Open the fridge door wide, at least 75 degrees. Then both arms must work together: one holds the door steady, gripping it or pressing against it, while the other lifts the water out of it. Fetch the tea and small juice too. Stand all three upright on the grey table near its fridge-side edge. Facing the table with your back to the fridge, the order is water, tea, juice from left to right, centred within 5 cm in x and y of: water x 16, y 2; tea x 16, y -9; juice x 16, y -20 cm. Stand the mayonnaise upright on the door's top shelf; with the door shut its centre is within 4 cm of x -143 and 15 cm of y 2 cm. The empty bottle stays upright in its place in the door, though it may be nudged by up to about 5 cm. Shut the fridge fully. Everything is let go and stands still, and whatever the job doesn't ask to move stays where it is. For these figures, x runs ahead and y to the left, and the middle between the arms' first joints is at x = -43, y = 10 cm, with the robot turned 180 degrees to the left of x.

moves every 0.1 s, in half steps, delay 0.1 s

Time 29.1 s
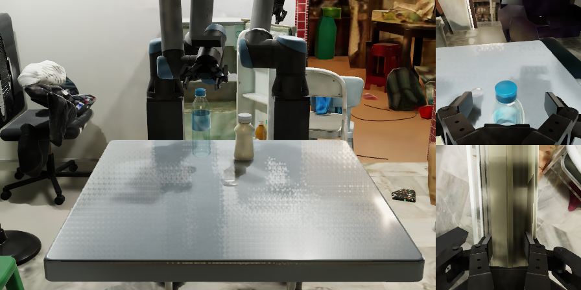C518 R568588999481598488588522542036 L487597669485543411401500516085

L528484588503498499500
L538500579
L563536555510496498500
L577560538512496499500
L593584523517494497500
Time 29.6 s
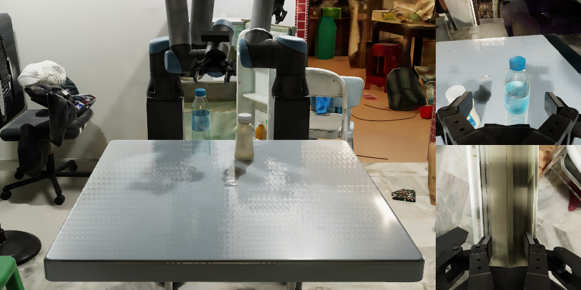C518 R568588999481598488588522542036 L496598685487545412401500514085

L598594521516494499500
L589586517516494499500
L576574513513494500500
L551552508512496499500
L539540507509496500500
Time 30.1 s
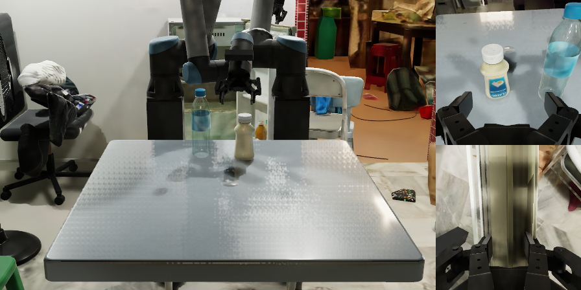C518 R568588999481598488588522542036 L516616688492555417400500510085

L518520504
L507510503
L499504502
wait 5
L500510487500498500493
L499518473500496500493
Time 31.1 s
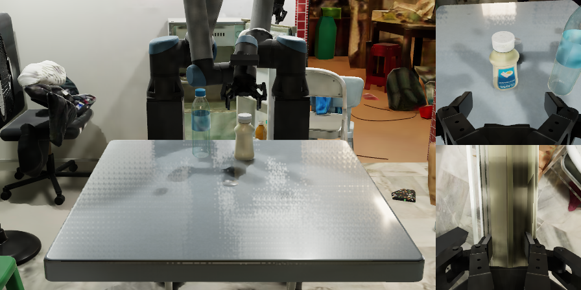C518 R568588999481598488588522542036 L519619689493557418400500508085

L500532447500492500494
L500540432500490500500
L501548417500488500500
L501552412500488500500
L501548417500492500500
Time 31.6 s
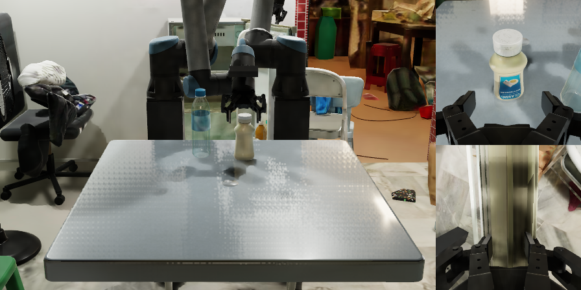C518 R568588999481598488588522542036 L520628676499558418400500502078

L499544425
L499534440
L497532448
L498522462
L499518469
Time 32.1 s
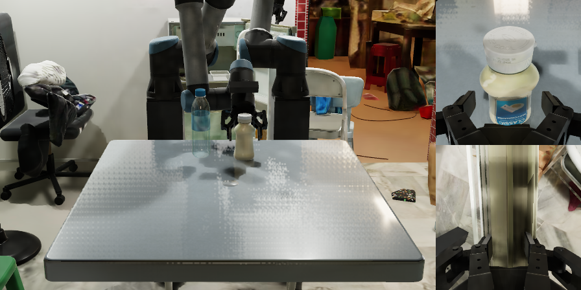C518 R568588999481598488588522542036 L520636661501558418400500499078

L499508484
L500506491
hold
hold
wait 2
L498498499498498499460
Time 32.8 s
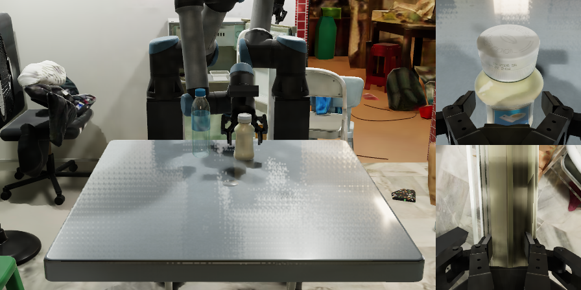C518 R568588999481598488588522542036 L520638659501558418400500499078

L498498499498498499460
L498498499500500500460
L500500500502500501460
L500498500500500500460
L502496501500500500460
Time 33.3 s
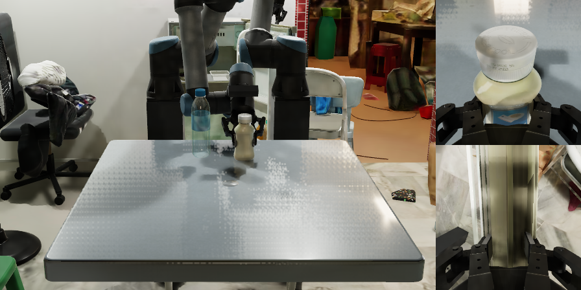C518 R568588999481598488588522542036 L520638658501558418400500499044

L499480502500500500460
L500466504500500500460
L497448521
L494440537
L485434570
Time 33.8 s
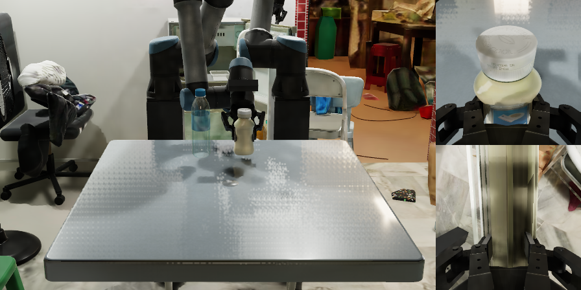C518 R568588999481598488588522542036 L519633660501558419400500499044

L482434593
L470430614498506499490
L460424616498512499490
L446422609496520498490
L438424601496524498490
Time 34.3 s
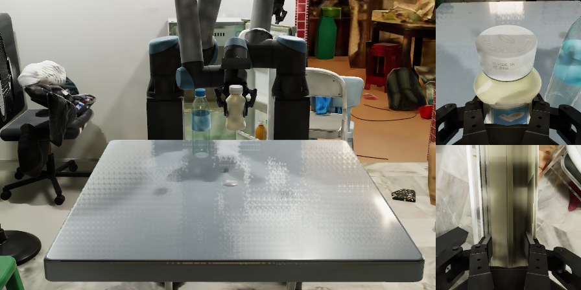C518 R568588999481598488588522542036 L512619683497559419400500504044

L441436581496524498490
L446444565498524499490
L460460539498518499490
L470468528498514499490
L487482514498506499490
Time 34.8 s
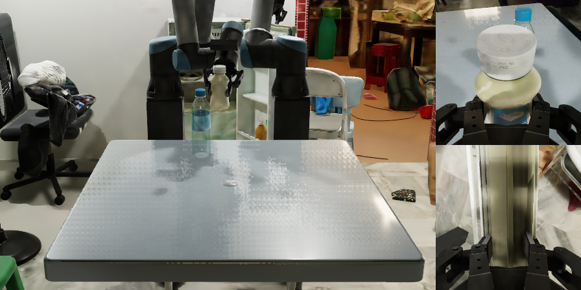C518 R568588999481598488588522542036 L500608698483558420402500521044

L494488508
L501494503
L500492500
L500492500
L500494500
hold
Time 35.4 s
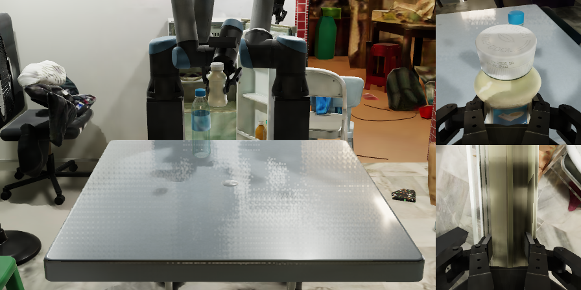C518 R568588999481598488588522542036 L499606699482558421403500523044

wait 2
L483494503500504500490
L466488507500508500490
L432476515500516500490
L410470518499520502490
L377460527499528502490
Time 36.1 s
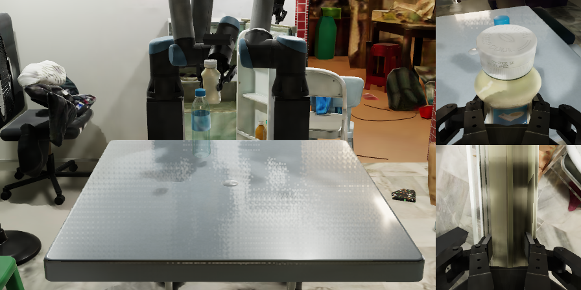C518 R568588999481598488588522542036 L491603701477558422404500528044

L362456532500530500490
L348450538500534500490
L348450538500536500490
L348450543500538500490
L348450545500538500490
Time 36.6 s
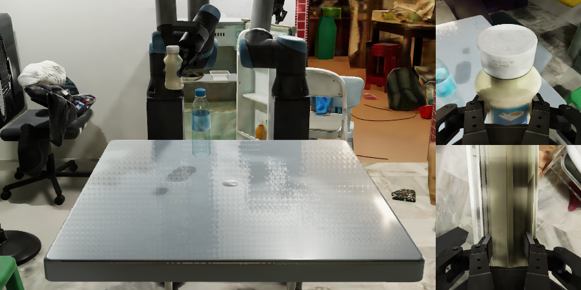C518 R568588999481598488588522542036 L460593709458557430414500551044

L350452550500538500490
L351452551502538501490
L353454556503538499490
L353452558501540498490
L356454564500540500490
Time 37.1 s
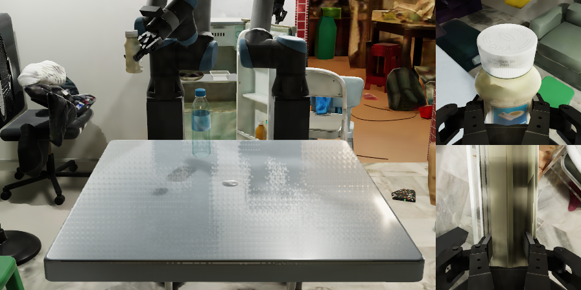C518 R568588999481598488588522542036 L426581720439557446433500575044

L357454567500542500490
L359454572502542501490
L361452577500544500490
L365452583500546500490
L369454589500548500490
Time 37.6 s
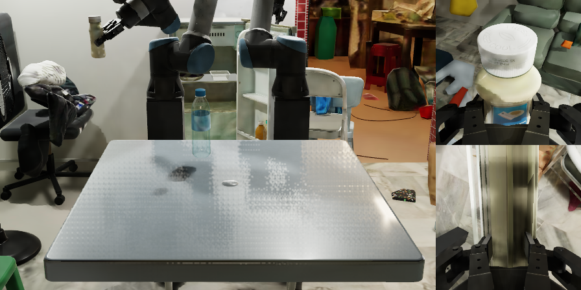C518 R568588999481598488588522542036 L394571737424557469462500592044

L374456596500548500490
L379458605500550500490
L388460616500552500490
L395462623500554500490
L409468636500554500490
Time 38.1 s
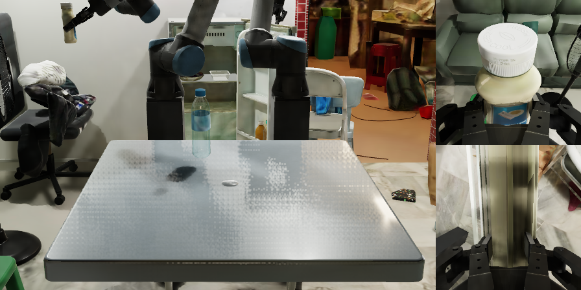C518 R568588999481598488588522542036 L367562760418557500500500600044

L419472643500554500490
L439478652500554500490
L453482656500554500490
L472488663500552500490
L481492665500552500490
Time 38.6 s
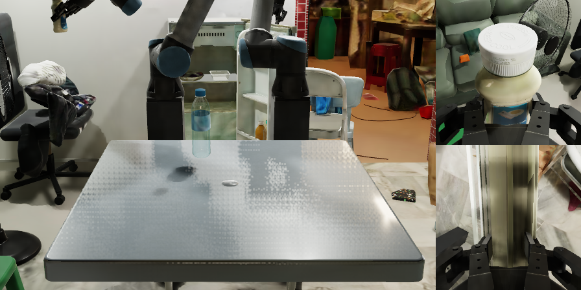C518 R568588999481598488588522542036 L352557793425557534541500591044

L497494666500552500490
L503498666500552500490
L516500666500552500490
L523504665500552500490
L539508661500552500490
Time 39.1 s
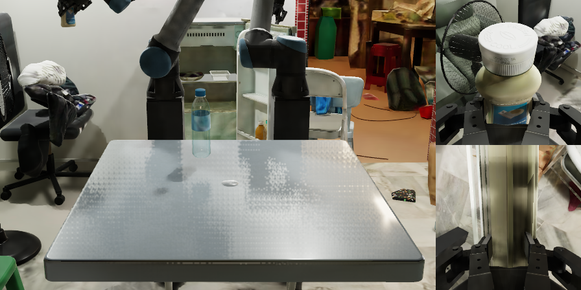C518 R568588999481598488588522542036 L352556831445557561574500567044

L546510660500552500490
L559514655501550498490
L567514652499550497490
L579520644498548499490
L585522640498548499490
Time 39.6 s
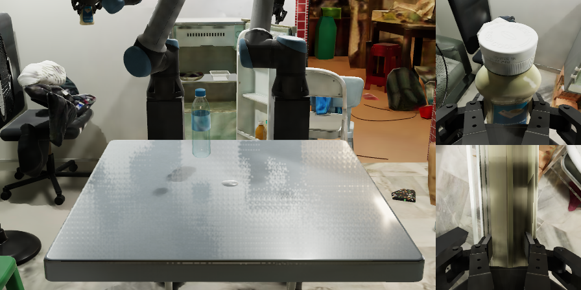C518 R568588999481598488588522542036 L365558866473557577594500533044

L595524634500544500490
L602524628501544498490
L611528619500540500490
L615530614498540499490
L622532609498536499490
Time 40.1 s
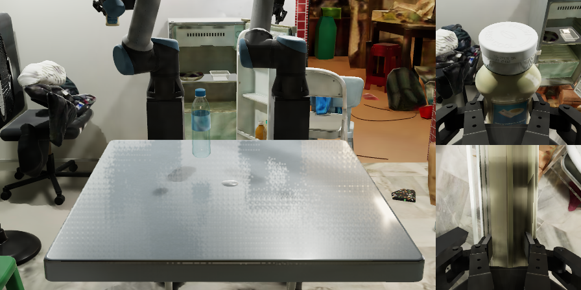C518 R568588999481598488588522542036 L387562895500557582600501499044

L624534603498536499490
L629534597498534499490
L631534593498534499490
L635534590498532499490
L635536588498532499490
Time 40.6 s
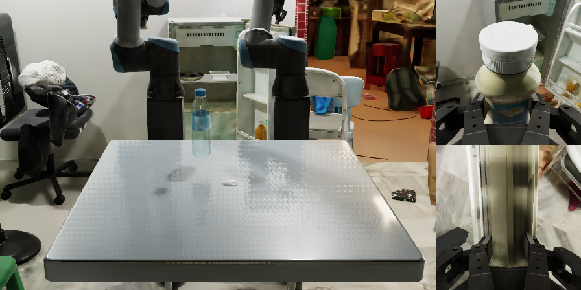C518 R568588999481598488588522542036 L416568917523557579596500472044

L636534587498532499490
L638532587498532499490
L640532584498530499490
L641532582497530501490
L642532578498530499490
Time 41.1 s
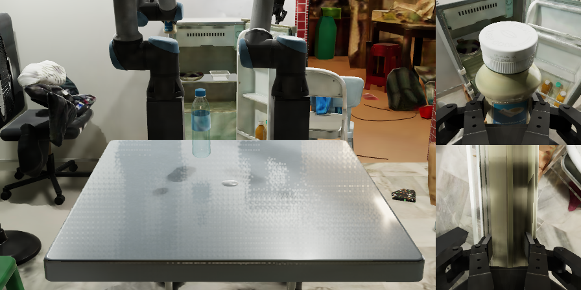C518 R568588999481598488588522542036 L447575936542557570586500449044

L642530578500528500490
L646530576500528500490
L647530574499528502490
L646530569497528501490
L647532567498526499490
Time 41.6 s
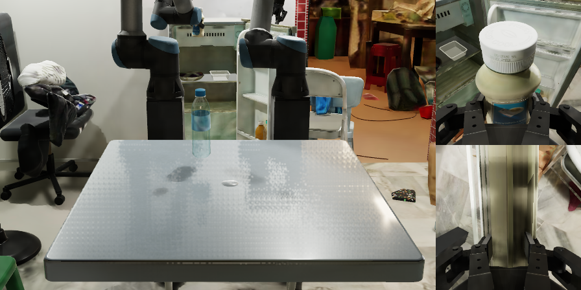C518 R568588999481598488588522542036 L479582953556558559572500431044

L651532565498526499490
L652534563498526499490
L652532561498526499490
L651534558498526499490
L652534557497524501490
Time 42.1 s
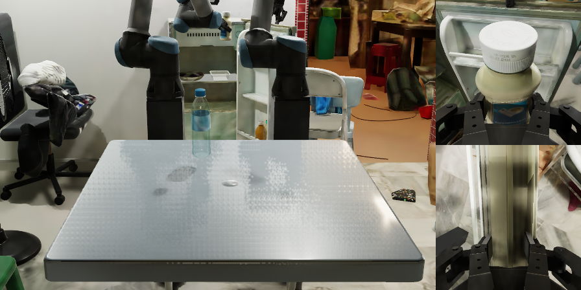C518 R568588999481598488588522542036 L513588968567558546557498418044

L653534555497524501490
L640528549497518501490
L629526546498514499490
L612520545497508501490
L606518547
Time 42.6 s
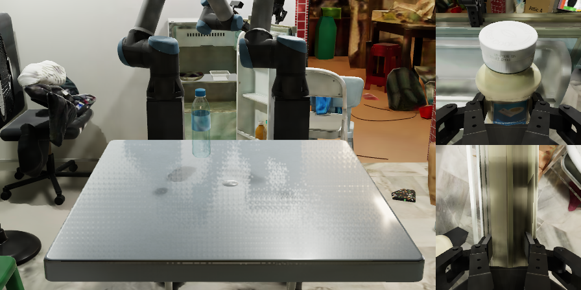C518 R568588999481598488588522542036 L544593979573558535545497411044

L591518542
L584522537
L555540523
L534556513
L510570502
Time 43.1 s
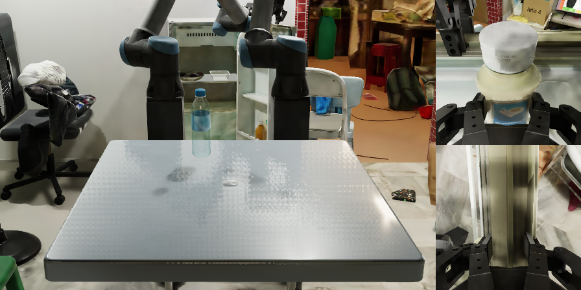C518 R568588999481598488588522542036 L562597987574558534543497410044

L506570501
L503562497
L503554497
L503542497
L503536499
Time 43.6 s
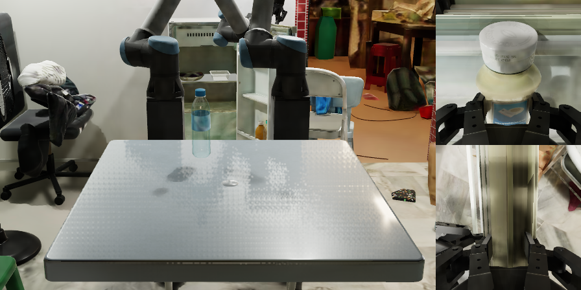C518 R568588999481598488588522542036 L562609987574558534543497410044

L501524498
L501516498
L501510498
L503510499
L501510498
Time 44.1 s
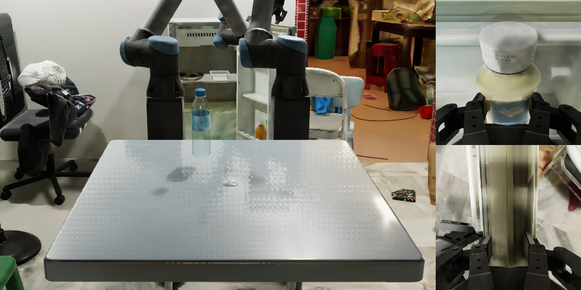C518 R568588999481598488588522542036 L563612987574559534543497410044

L501506498
hold
hold
hold
L500502500500500500527
L500500500500500500527
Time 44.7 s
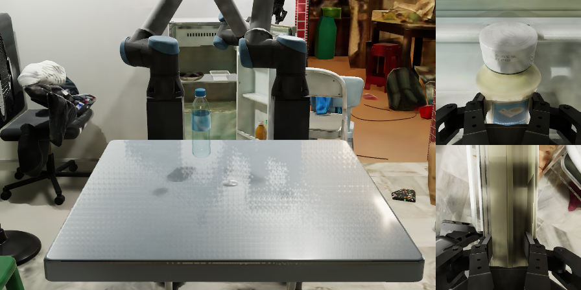C518 R568588999481598488588522542036 L563613987574559534543497410044

L498500499500500500527
L498500499500500500519
L485486493500500500506
L473472488
L449450477
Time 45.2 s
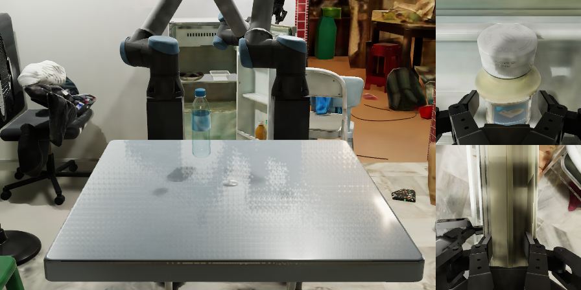C518 R568588999481598488588522542036 L561612986574559533543497410070

L436434473
L414442467
L406458466
L393506464
L391534465
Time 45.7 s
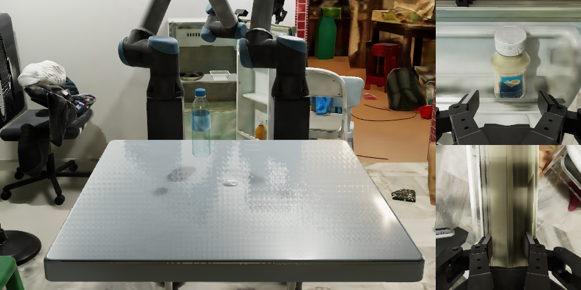C518 R568588999481598488588522542036 L545603980573559533544497410070

L408584475503498497500
L432608486504496495500
L462642500503496493500
L475654506502496495500
L484664510502496495500
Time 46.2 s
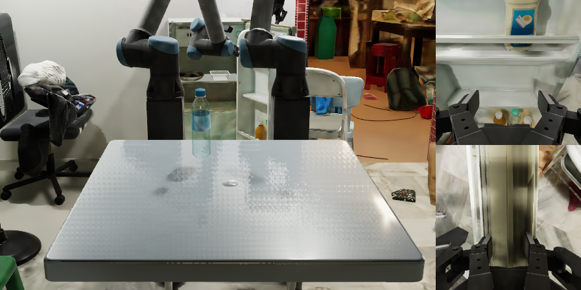C518 R568588999481598488588522542036 L529625976575556536545498411070

L483662512502494495500
L485662513503494493500
L485664513503494493500
L491662516502494495500
L496662518502494495500
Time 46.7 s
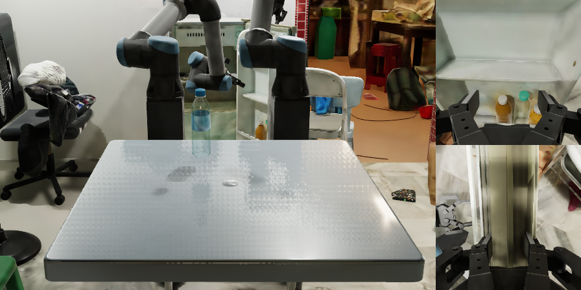C518 R568588999481598488588522542036 L527662979576551541549498413070

L514654526502496496500
L529648533502498496500
L542620537
L545598536
L538562528
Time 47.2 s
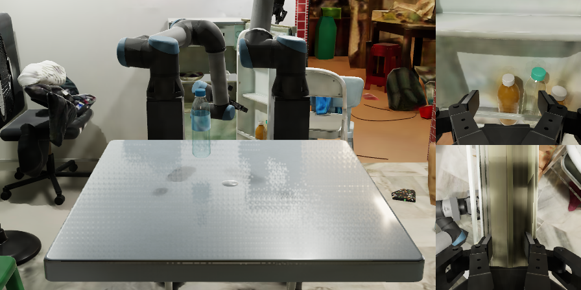C518 R568588999481598488588522542036 L532693985576549543551497414070

L530544520
L514522508
L505512502
hold
hold
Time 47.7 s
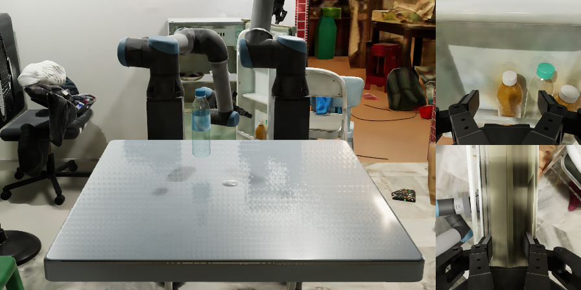C518 R568588999481598488588522542036 L537701989576549543551497414070

hold
L510508507500498500474
L523516513500498500474
L544528524500500500476
L557536530500500500492
L565540536
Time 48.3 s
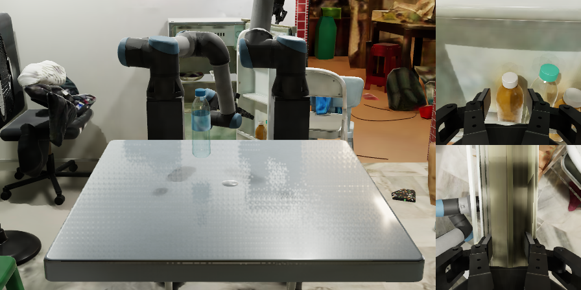C518 R568588999481598488588522542036 L542704991576549544551497414044

L564538534
L553532529
L545528523
L530520516
L525516513
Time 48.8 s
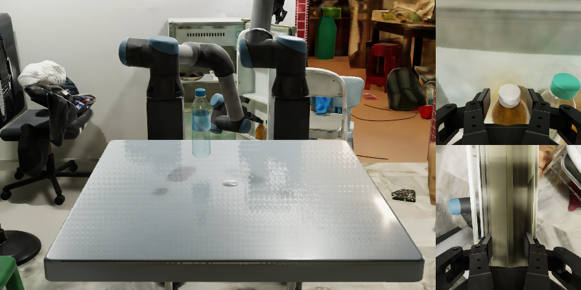C518 R568588999481598488588522542036 L554712998576549544551498414044

L513508506
L507504503
hold
hold
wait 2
L500498500500500500460
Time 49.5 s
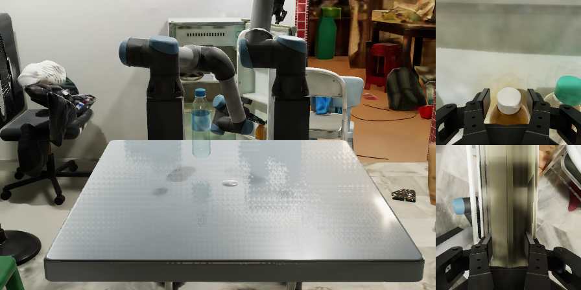C518 R568588999481598488588522542036 L556713999576549544551497414044

L500498500500500500460
L500496500500500500460
L502494501500500500472
L497478501500500500473
L492462503500500500473
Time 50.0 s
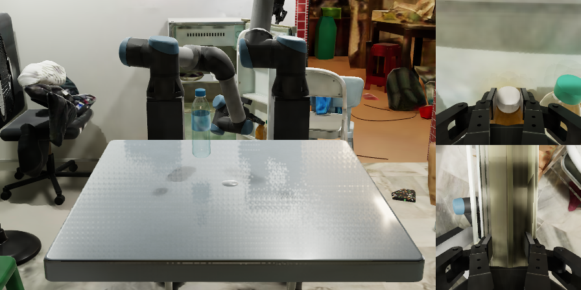C518 R568588999481598488588522542036 L556713999575549544551497414028

L486438502502500496490
L483426503505500494490
L478418501508500486490
L475420497510500483490
L466426493512500475490
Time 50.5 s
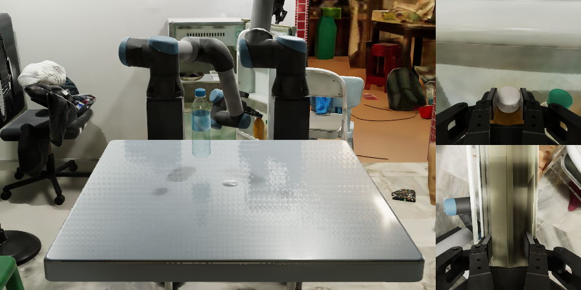C518 R568588999481598488588522542036 L552702998577545545551497414028

L461432489515500472490
L454438485517500468490
L451448482516498470490
L447452480513498471490
L448452478512500473490
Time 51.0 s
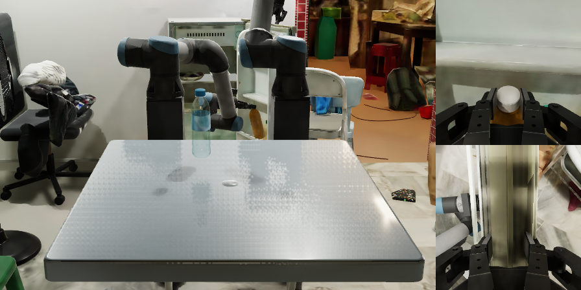C518 R568588999481598488588522542036 L543689995584522549551495414028

L445454477511500481490
L441458475508500488490
L436466473501500498490
L435464474498500504490
L437464475493500516490
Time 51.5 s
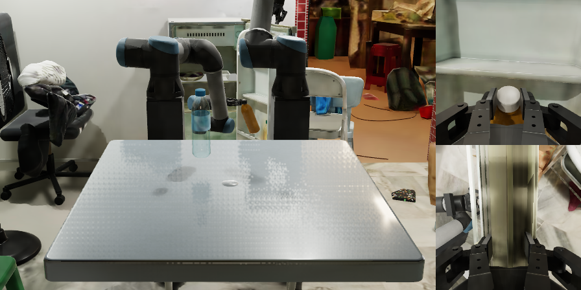C518 R568588999481598488588522542036 L530682988586511550550493414028

L440460477490500526490
L449460481487502534490
L455460484487502534490
L467466491490502526490
L476472495493500519490
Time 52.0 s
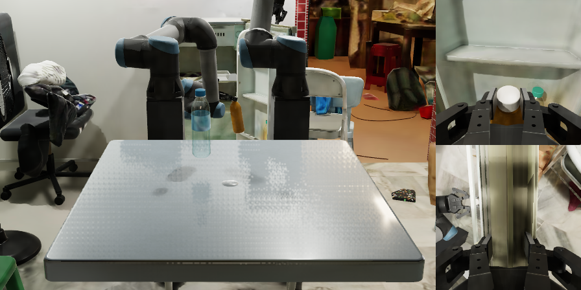C518 R568588999481598488588522542036 L518676983582535546551495414028

L488482501498500510490
L494486504
L500488504
L500486504
L500486504
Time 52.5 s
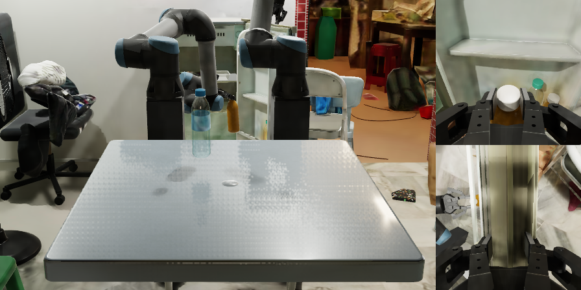C518 R568588999481598488588522542036 L516675982579542545551496414028

L500488504
L499492502
L499494502
L499496502
hold
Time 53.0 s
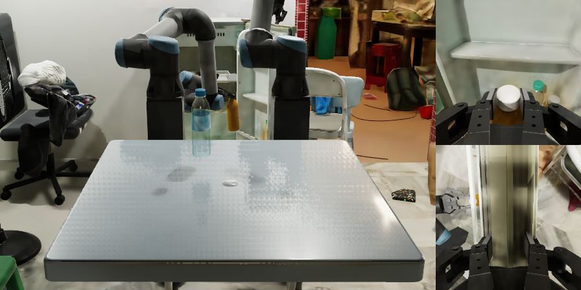C518 R568588999481598488588522542036 L516673982579541545551497414028

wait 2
L486490492500498500490
L473480483500496500490
L446460469499490502490
L430446461499488502490
L406428446499482502490
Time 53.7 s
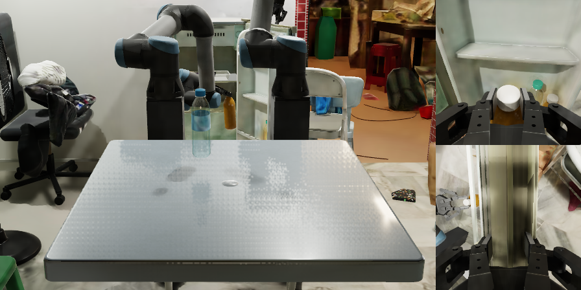C518 R568588999481598488588522542036 L510669979577541548554497416028

L394420438499482502490
L384414431499478502490
L382412431498478504490
L381412428498476504490
L381412428498478504490
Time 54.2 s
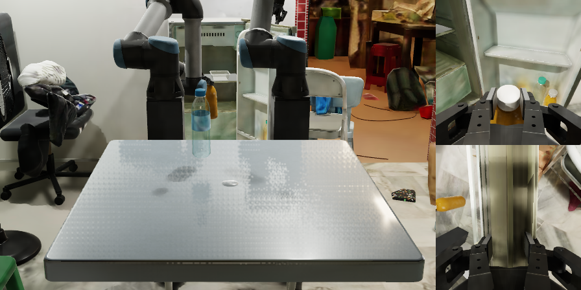C518 R568588999481598488588522542036 L486650964568543559566497425028

L381412428499478502490
L381412428499476502490
L382414426499476502490
L380416425499476502490
L381416423499476502490
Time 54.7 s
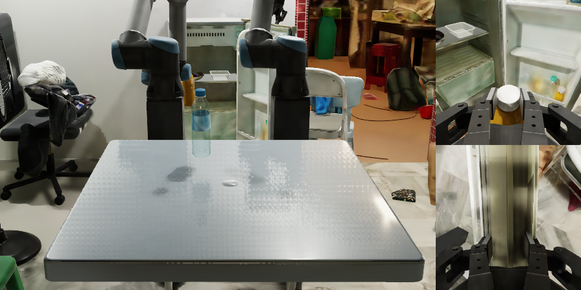C518 R568588999481598488588522542036 L459630947556545570579498438028

L381416423499474502490
L382416422498474504490
L382418422498474504490
L383418420499474502490
L383420420500472500490
